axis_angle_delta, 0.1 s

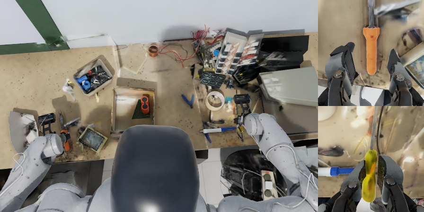R 434 -392 56, 35 6 -93, 17 -99 0, 17. L 287 439 59, 35 14 -93, 36 -93 0, 48. Camera 68 -15 1306, 31 1 -95, 7 -100 1

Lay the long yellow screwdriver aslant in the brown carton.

right position: 0.0 6.0 4.5; rotation: 0.04 -0.16 0.99 6.1; gripper: 0.0
left position: 0.0 0.0 0.0; gripper: 4.8
